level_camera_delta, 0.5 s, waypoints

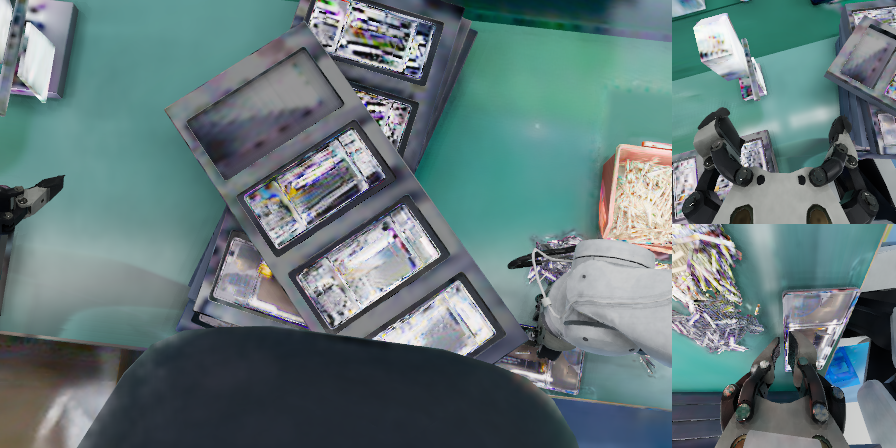R 258 1042 50, -1 100 -7, -21 -7 -98, 10. L -344 821 216, 28 60 75, 93 2 -36, 120. Camera 1056, 0 99 17, 100 0 0

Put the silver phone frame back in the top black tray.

R500499499500500500490
